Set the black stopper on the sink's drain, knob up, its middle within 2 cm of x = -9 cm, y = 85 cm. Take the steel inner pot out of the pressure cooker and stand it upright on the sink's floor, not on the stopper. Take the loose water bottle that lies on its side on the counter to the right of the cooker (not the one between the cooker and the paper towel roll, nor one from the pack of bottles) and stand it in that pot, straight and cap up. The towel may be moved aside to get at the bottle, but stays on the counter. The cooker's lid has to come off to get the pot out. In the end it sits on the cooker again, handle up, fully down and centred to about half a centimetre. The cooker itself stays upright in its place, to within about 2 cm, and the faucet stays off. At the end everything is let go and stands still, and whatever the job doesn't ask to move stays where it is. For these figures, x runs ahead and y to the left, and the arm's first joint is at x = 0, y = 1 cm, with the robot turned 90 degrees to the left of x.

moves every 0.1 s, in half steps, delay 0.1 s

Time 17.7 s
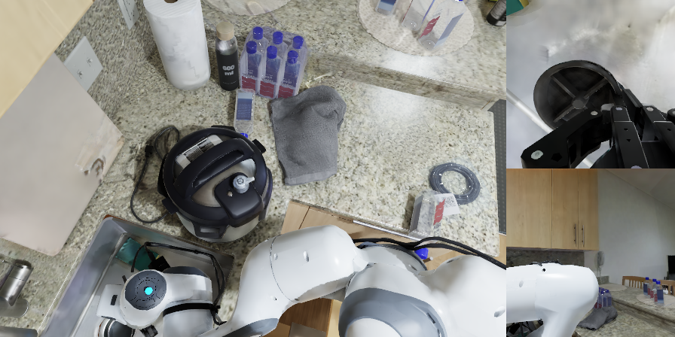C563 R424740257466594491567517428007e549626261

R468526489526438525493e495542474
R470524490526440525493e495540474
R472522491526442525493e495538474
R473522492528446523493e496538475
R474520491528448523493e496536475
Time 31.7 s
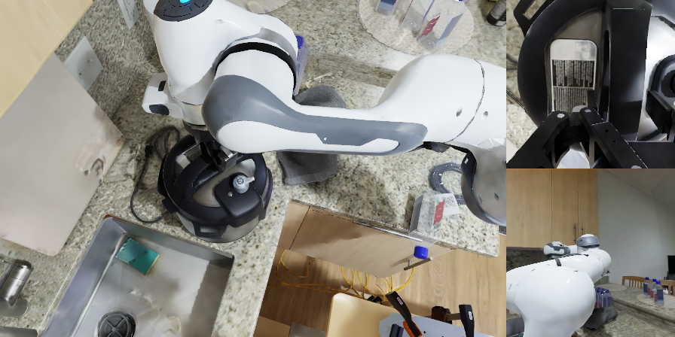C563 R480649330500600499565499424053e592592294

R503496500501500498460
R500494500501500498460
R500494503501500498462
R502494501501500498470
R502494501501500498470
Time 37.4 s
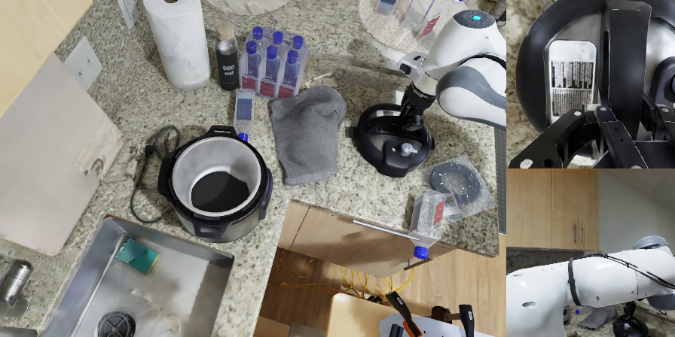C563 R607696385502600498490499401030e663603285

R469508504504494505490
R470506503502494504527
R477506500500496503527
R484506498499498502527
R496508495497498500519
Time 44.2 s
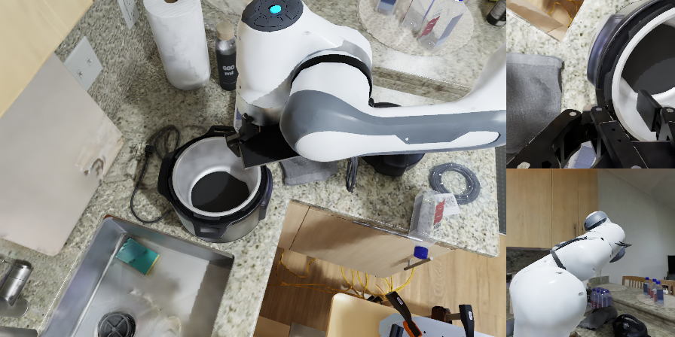C563 R505653333502600499403502474037e615572290

R487570510
R483566510502500507500
R482562507501500508500
R482554507503498510500
R482548504504498508500
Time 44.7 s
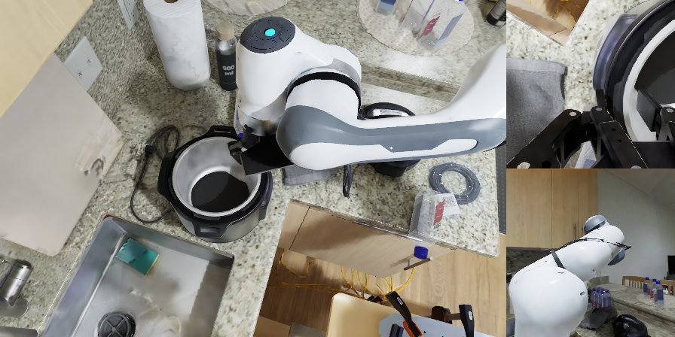C563 R505663334504600498403503474037e614575292

R483540502504498508500
R484534501504498508500
R483526500504498508500
R484520501502498507500
R484518501502498507500
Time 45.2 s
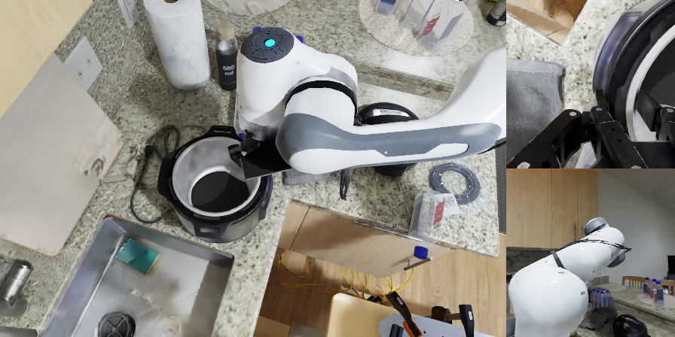C563 R505666334503600498403503474037e614577293

R484518501502498507500
R484518501502498507500
R488516499502500507500
R491512498502500504463
R497506498500500503463
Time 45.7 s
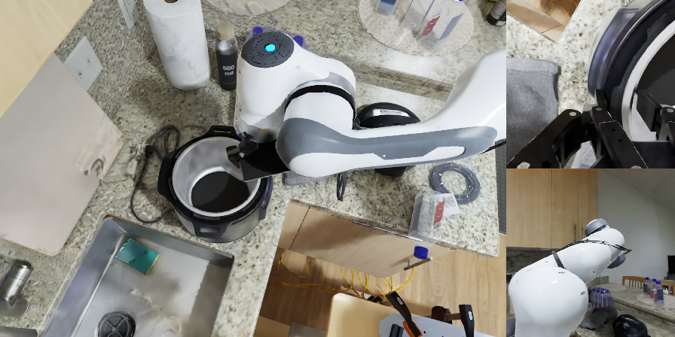C563 R503668334501600499404501474035e614578293

R500500500502500501467
R503498500500500500477
R503498500500500500487
R501498498500500500488
R501498498500500500489
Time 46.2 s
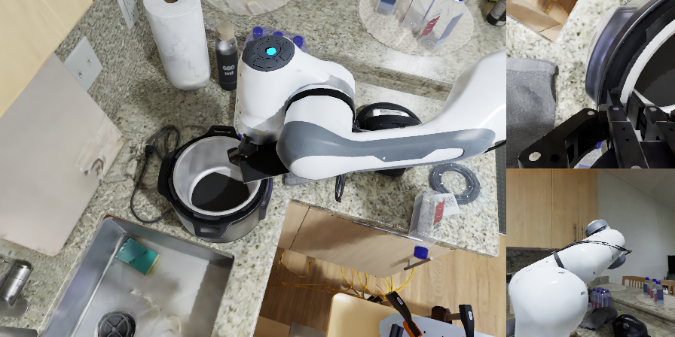C563 R503668334500600500404500474012e615578293

R501498498500500500489
R501486498
R501476498
R501450498
R501426498
R501394498
R502364497
R504342495
R511332498501498496490
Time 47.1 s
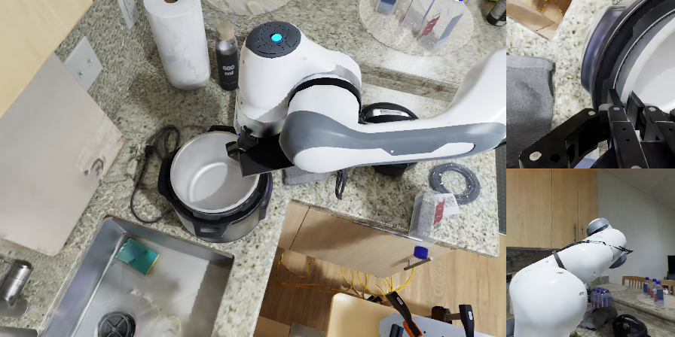C563 R501660334497600499403497475010e616577293

R520340503502498491490
R522348504500496493491
R521354506499496492491
R521356506498496493491
R518364506498494493491
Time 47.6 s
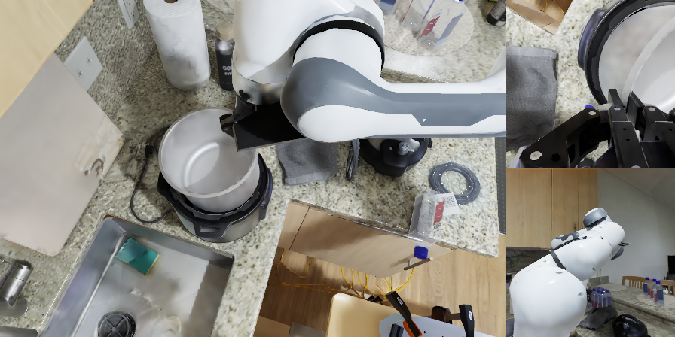C563 R502635334498600501403499476010e615568288

R512374501498494496491
R508398499497494498491
R505418496497494498491
R504440495495494496491
R504454495495494496491
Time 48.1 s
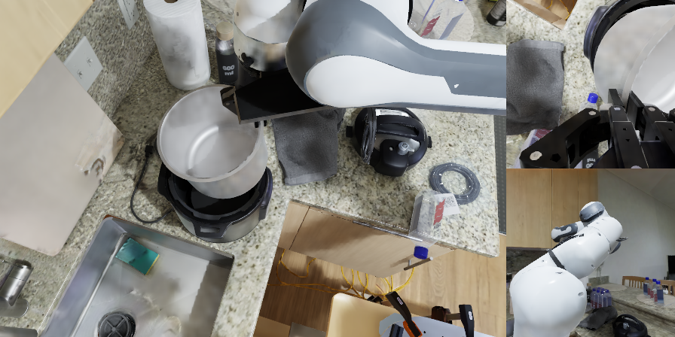C563 R503622335499600502403499476010e614563285

R504462495495494496491
R504464495494494498491
R505466496494494498491
R505466496494494498491
R504468498497494498491
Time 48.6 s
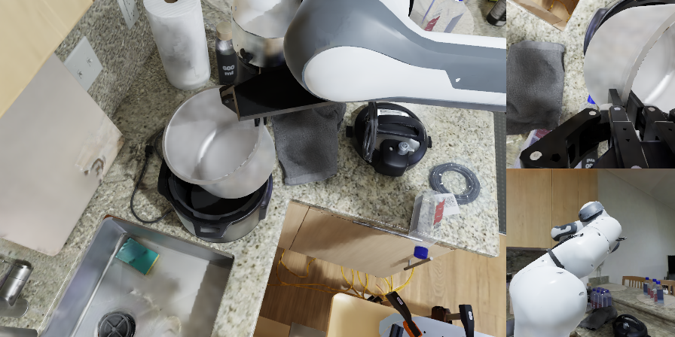C563 R503621335499600501403500476010e613563285

R503474500
R503484500
R503496500
R502504501
R502510501
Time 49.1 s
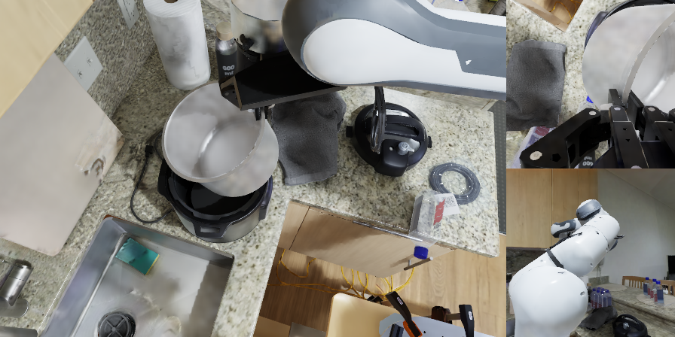C563 R503616334500600500404500473009e611561283

R502510501
R502508501
R500508500
R498506499
R498504499
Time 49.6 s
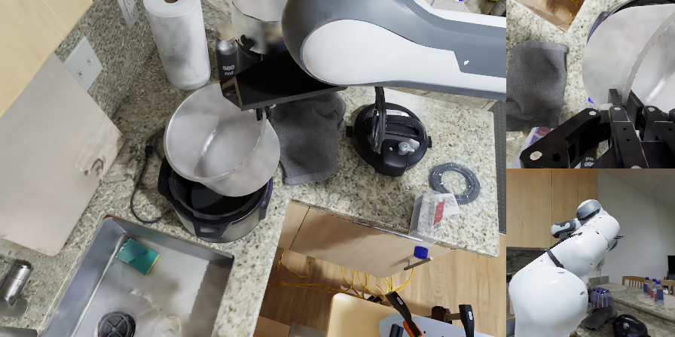C563 R503616335501600500404501474009e611561283

R497504498
R498502499
R497502500
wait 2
R486502479500502503491
R475500456500504503491
R453500415500508503491
R435496379500512503491
R425494357502514501491
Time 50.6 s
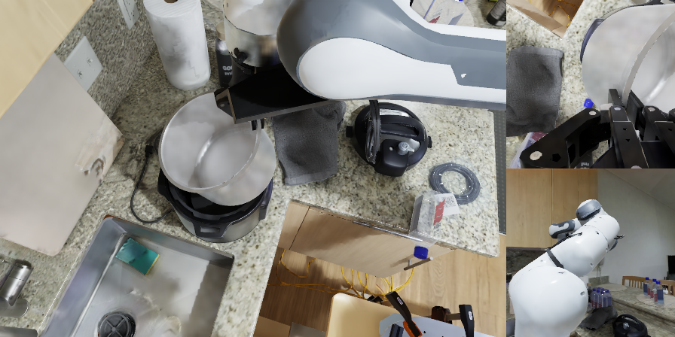C563 R500618328500600499404500473009e611561283

R422492347503516500491
R425490349504518498491
R429490355506518499491
R431488359506518499491
R431488361506518499491
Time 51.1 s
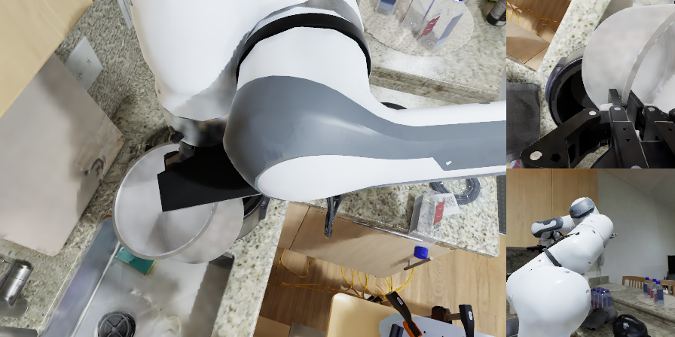C563 R483618297500600497402500479009e602558279

R430498363506518499491
R427508368504518501491
R426542385506518502491
R427570403504516501491
R435604437504514501491
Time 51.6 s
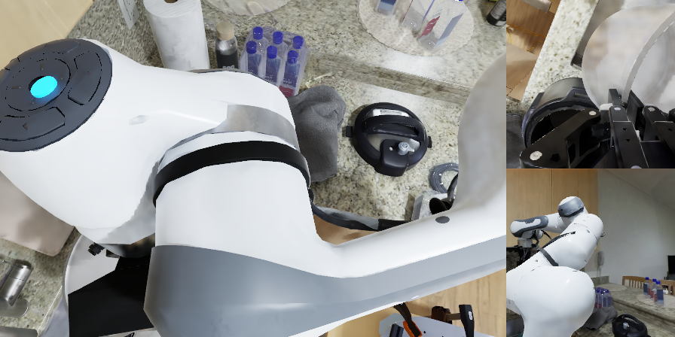C563 R470623271500600498401500485009e591558275

R441626466506512499491
R449640492506510502491
R450646503503508502491
R452650507502506504491
R452652504500506503491
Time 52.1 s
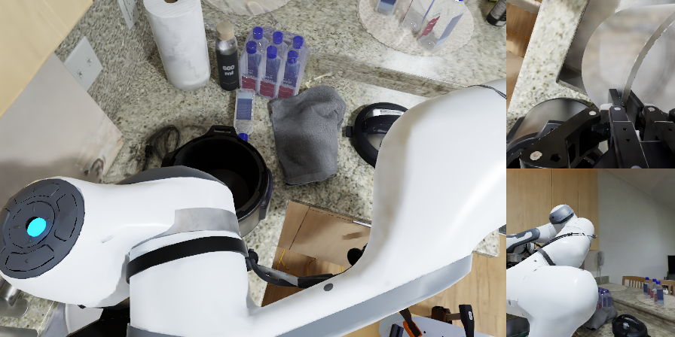C563 R462648267502600499401502488009e580564275

R450654500502506504491
R447652498502506504491
R442650497502506504491
R442648497
R444644498
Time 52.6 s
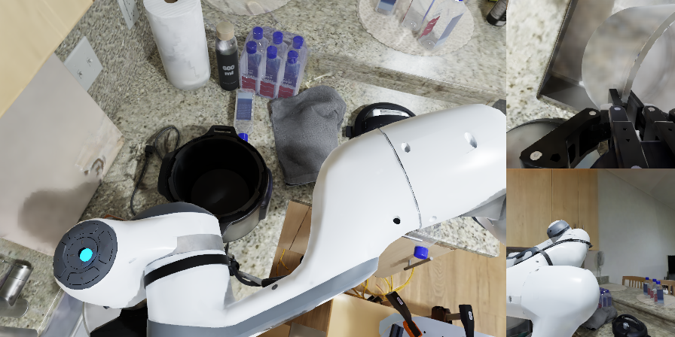C563 R457674268502600499401501489009e572576278

R448640496
R452632494
R455626494
R463606492
R468590493
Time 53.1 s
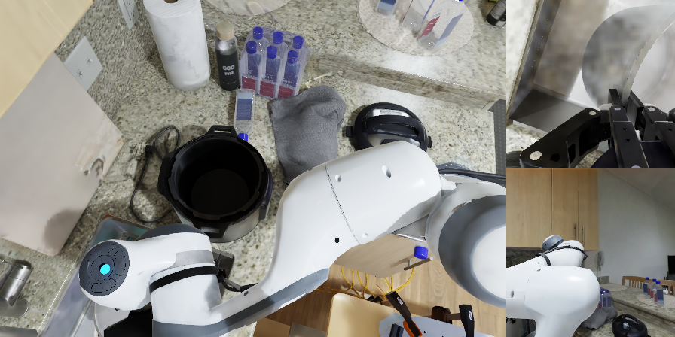C563 R451699268501600499401501489009e564591277

R475570494
R479558494
R492548494
R505544494
R521538496
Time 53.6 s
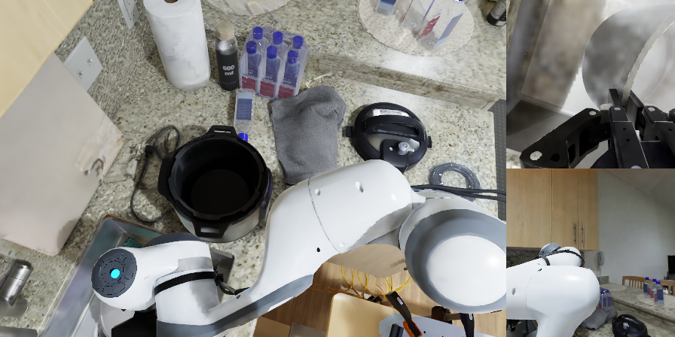C563 R450711268501600498401501490009e560600277

R535534494
R546530492
R560536493
R570542493
R577546490
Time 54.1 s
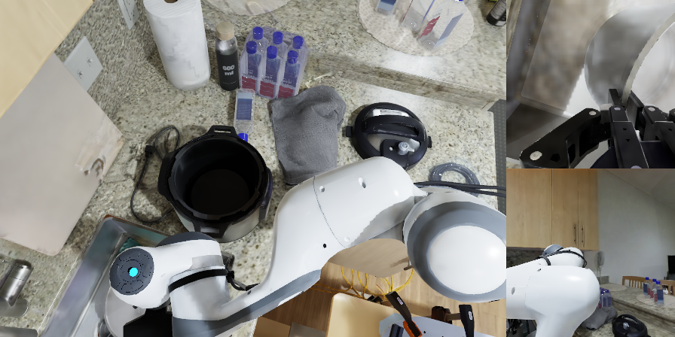C563 R453716270499600498400499490010e563601279

R577546490
R577546490
R571542488
R566536489
R554528488
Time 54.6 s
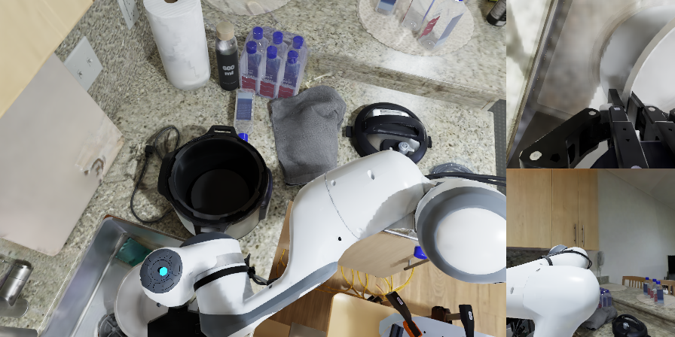C563 R462722271498600498400498490010e568601283

R551524488505500494490
R545520486505500494490
R540518487505500494490
R537518488505500494490
R535518486505502494490
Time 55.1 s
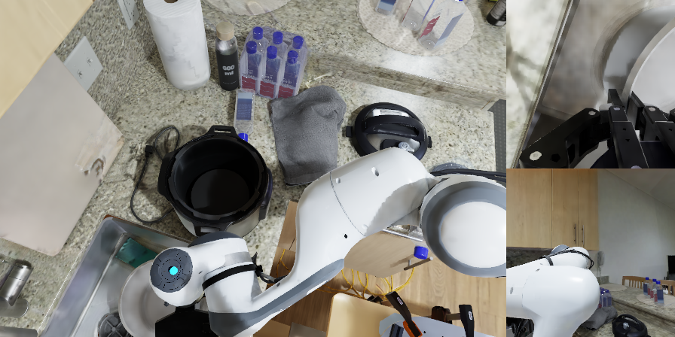C563 R464724271498600498401498490010e570601284

R535518486505502494516
R535516486505502494516
R531514488505500496515
R513504492504500498507
R500494497
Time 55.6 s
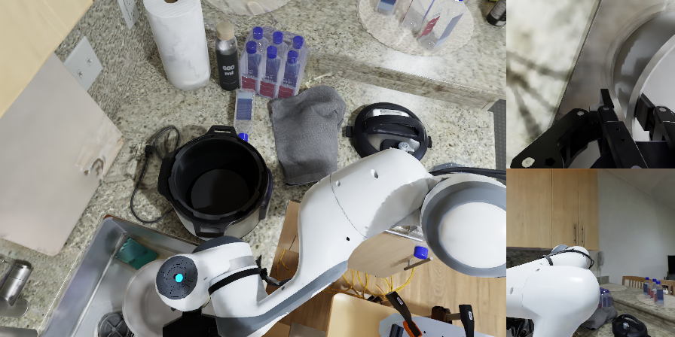C563 R469727269501600499400501491026e570600284

R494490501
R493492502
R493496500
R494500498
R495502496
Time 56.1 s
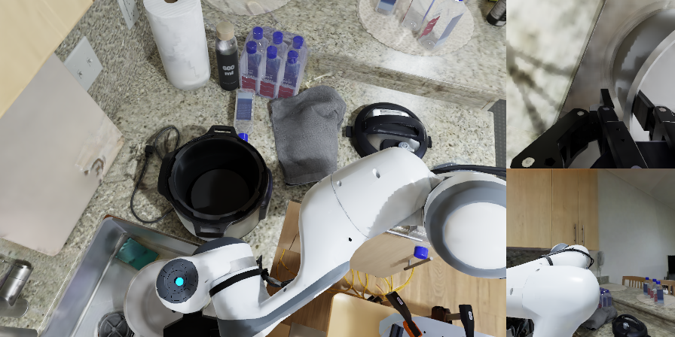C563 R469725270501600500400501491026e570599284

R495502496
R495502496
R495502496
R495502496
R495502496
R495502496
R495502496
R496502499
R496502499
R496502499
R500496500
R506488499
R507464500
R509440502
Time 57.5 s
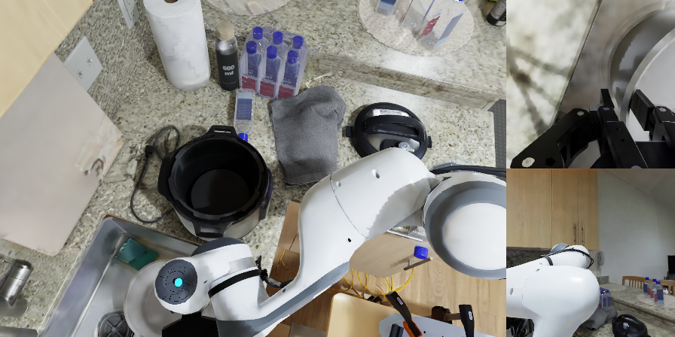C563 R468725269500600500400500490026e570598284

R513398502
R522364504
R534338508502498494500
R545326514505496494500
R578330529506490492500
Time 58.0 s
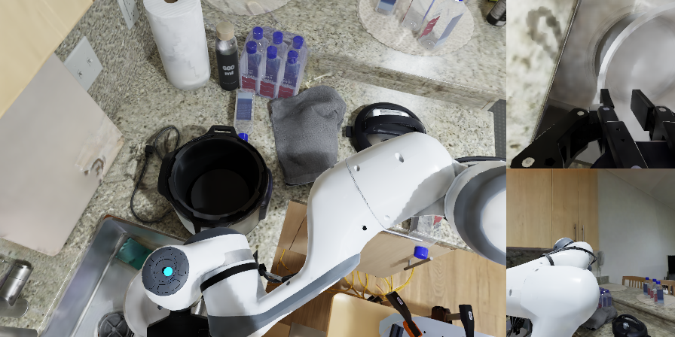C563 R464707269497600498400497493026e575591286

R609342544506486492500
R649366564504484491506
R676386579504482491506
R694402585504480491507
R699410584503478492500
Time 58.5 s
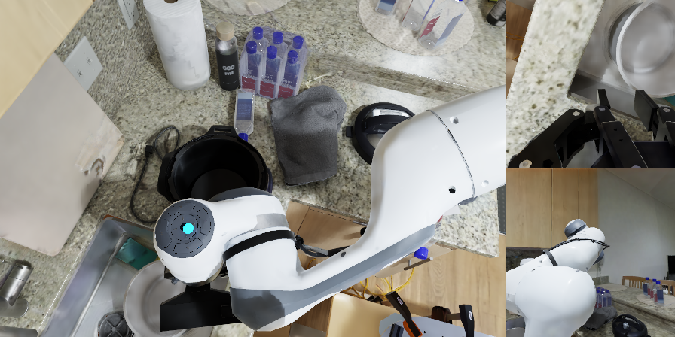C563 R478679278497600498401496489032e594574287

R697414580503476492506
R694416578504476491500
R689426581504472491506
R685434586504468491500
R681448592503462492505
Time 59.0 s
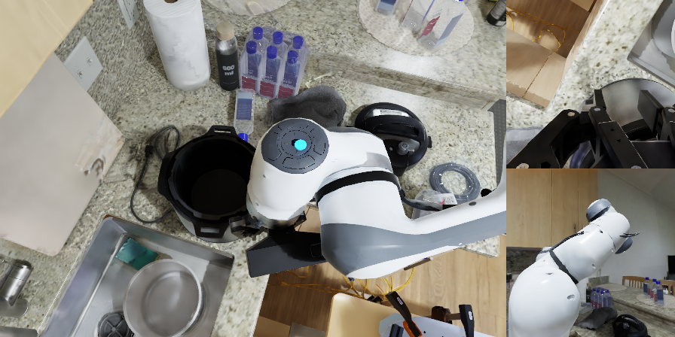C563 R509662297497600499403496477040e627563284

R677458597500458493500
R668472603499452494500
R661482605496448495500
R649494609495444496500
R639502614497440498500
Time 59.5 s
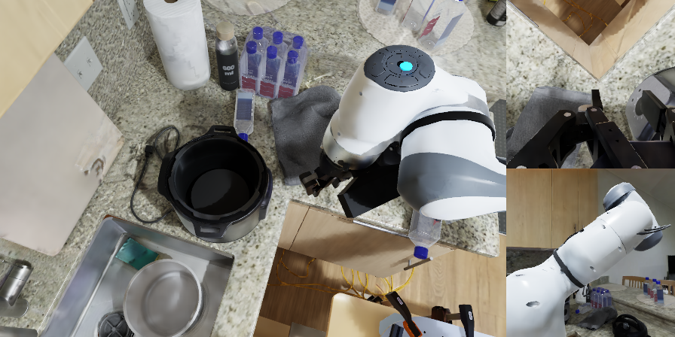C563 R540655319500600501411500455044e650563275

R629508621498438499500
R624516625498438499500
R623524627498438499505
R621526628497436498505
R620526630497436498505
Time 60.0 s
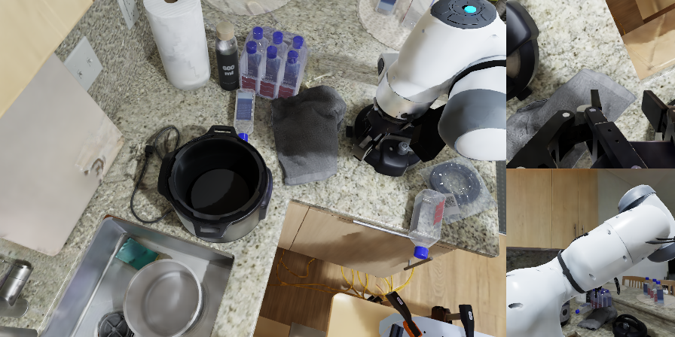C563 R564656342499600501432500427047e662571273

R622524631497436498500
R621522633498438499500
R622522634498438499500
R621524635500438497500
R618524636498436496500
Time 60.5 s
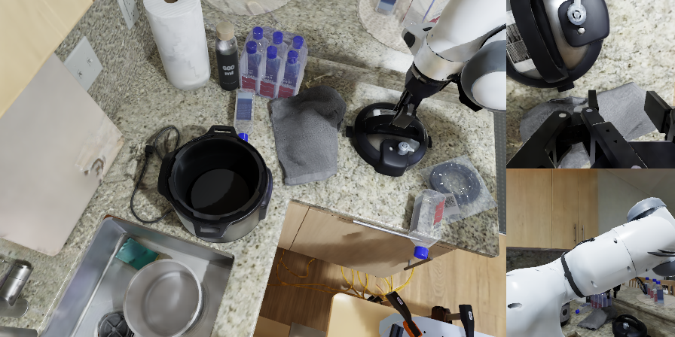C563 R589660369498600501465500406050e666581276

R598552616498446496500
R578576596498454496500
R546590559496468495500
R522594534497478498500
R507572518498486496500
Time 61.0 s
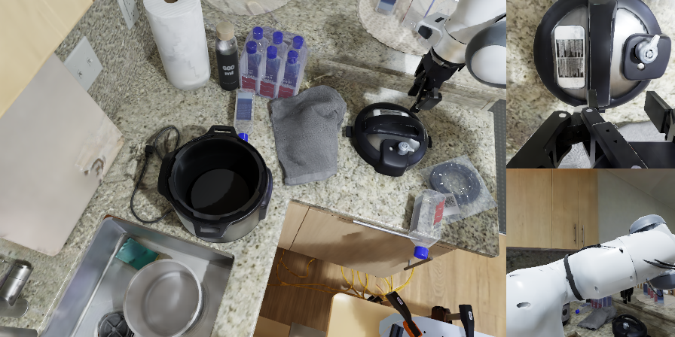C563 R603670383499600500487500401050e664589281

R502550514501490498500
R505524514504492498500
R509508514504494498500
R510500513504494498500
R510500513504494498500
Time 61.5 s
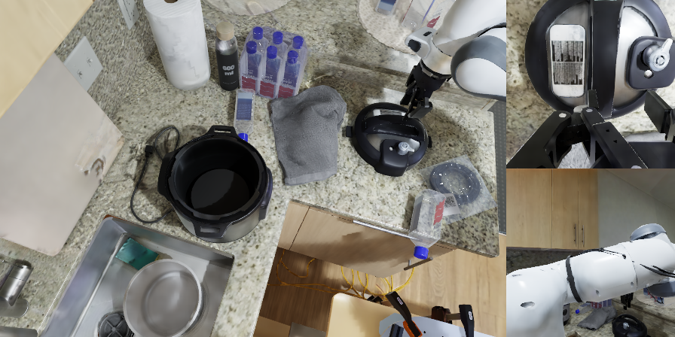C563 R602678384499600498489498401050e663594283

R509500512504492498500
R509500512504492498500
R508502509502494497500
R508502506
R506500505
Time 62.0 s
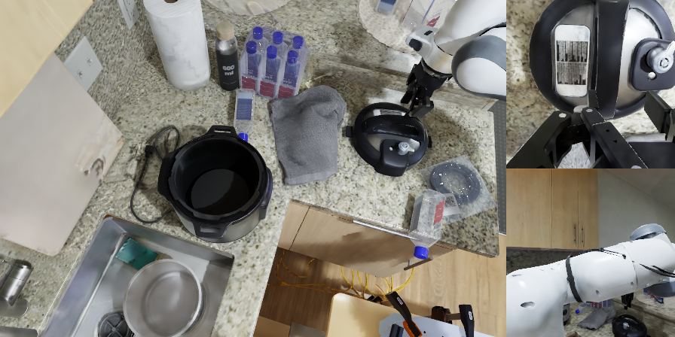C563 R603678385499600499491499400050e663594283

R503498502
R503496502
R503496500
R503496500
R502498497
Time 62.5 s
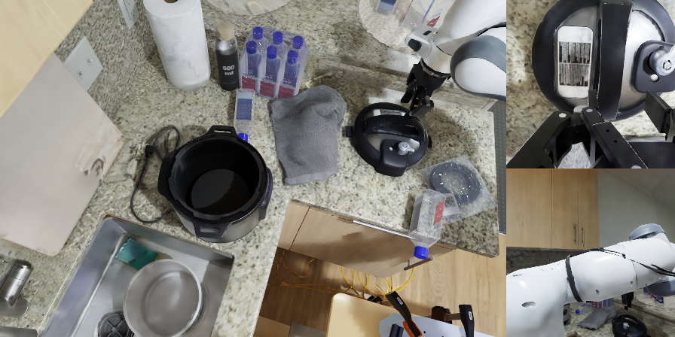C563 R603678386500600499492499400050e662594284

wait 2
R498502496
R498502496
R498500496
R497500498
R500512497
R501524498
R504548498502504501500
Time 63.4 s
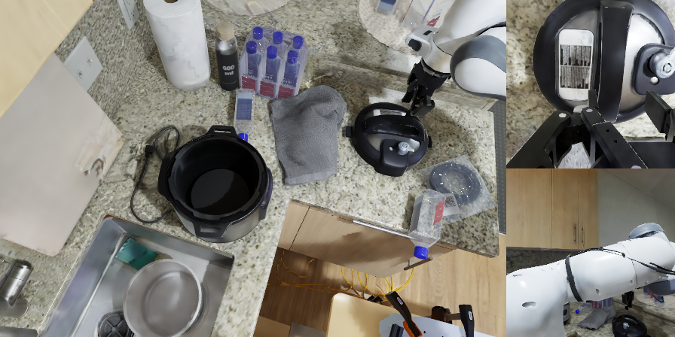C563 R604678386501600499492499400050e662593284

R506568499502506501500
R504574501
R499574502500506503500
R490562503502506504500
R488552503502504504500
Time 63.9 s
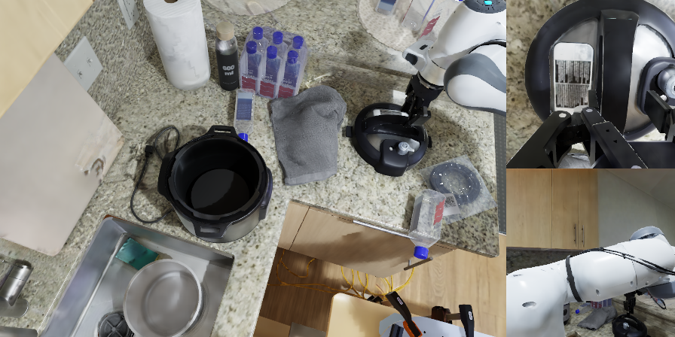C563 R607690385502600499491499400050e663596284

R486536505502504504500
R486526505
R487518508
R487512508
R487510508
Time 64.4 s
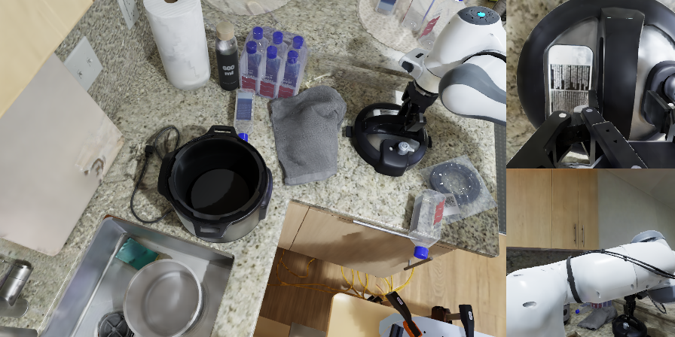C563 R606693385501600499491499400050e663599284

R490510507
R490510507
R490510507
R488510506500504503460
R489506504500504503460
R492502504500502503460
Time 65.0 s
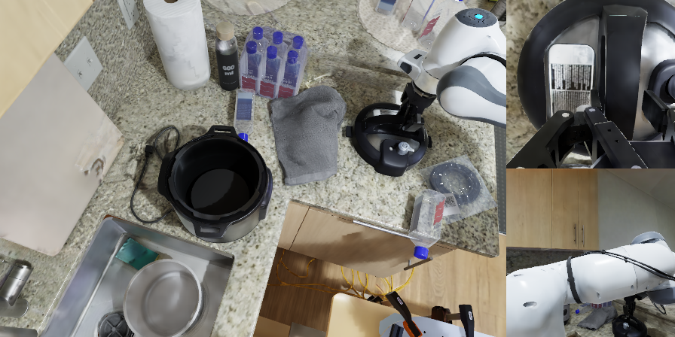C563 R606695385501600500490500401037e663600285

R495498504500502503463
R497496500499500502470
R498496499499500502470e497492500
R500496497500500500470
R500496497
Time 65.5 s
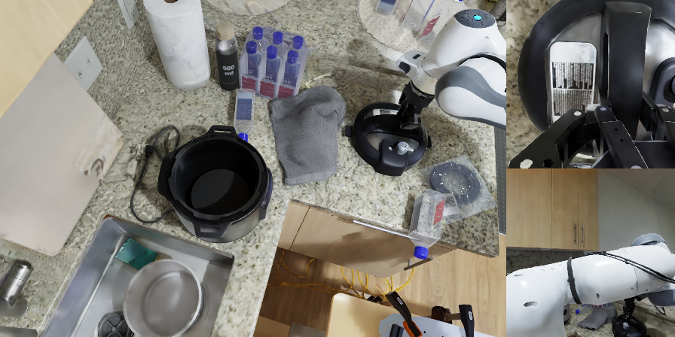C563 R605695386500600500489500401030e663601285

R500496497
R500496497
R500496497
R500496497
R501496498
R502496497
R504496498
R505496496
R505496496
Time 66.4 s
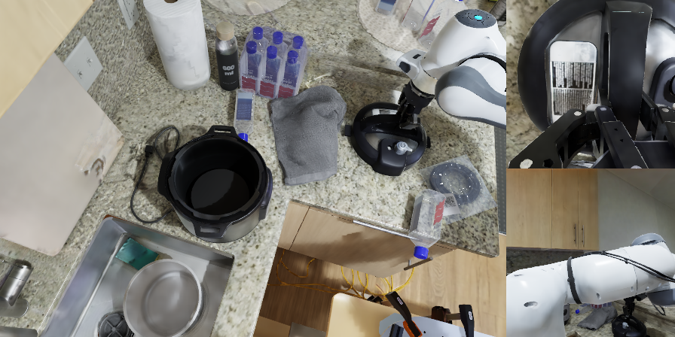C563 R604695386499600500489500401030e663601285

R505496496
R504496498
R506496499
R504496501
R504496501
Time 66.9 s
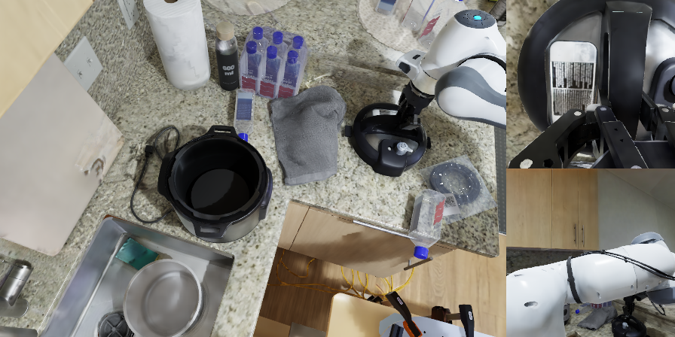C563 R605695385500600500489500401030e662599285

R504496501
R503496502
R503476502
R502456501
R502418501
R498382499
R496356495
R497344490
R480344480497494500490
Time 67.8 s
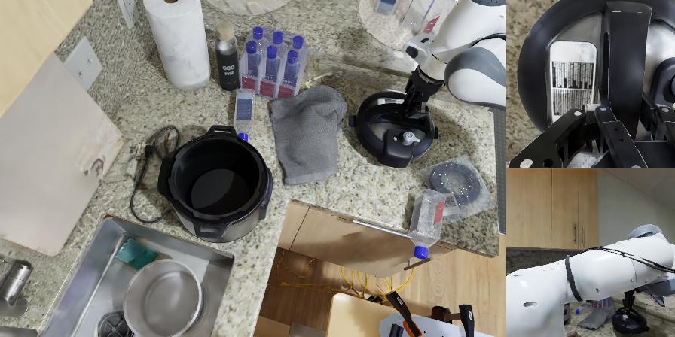C563 R604678387501600501488501401030e661592284

R464348471496490502490
R428366453496482502490
R399380442496476502490
R375398434497470500490
R361408431497468500490
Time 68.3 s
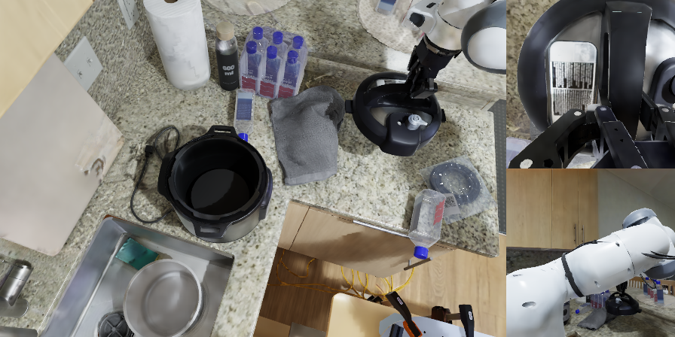C563 R592656380500600500496500400030e658582282

R356412432499468502490
R357410433499470502490
R361410436499472502490
R364410441499472502490
R365418444499474502490
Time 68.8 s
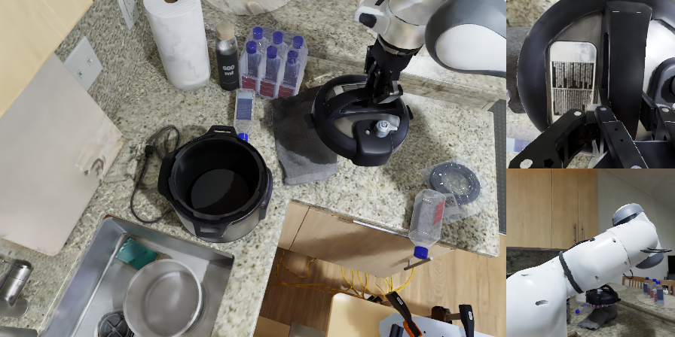C563 R559642364501600500520500402030e647575285

R363424445499474504490
R364436448498474503490
R364442451496476505490
R366454455496476505490
R367462458496476505490
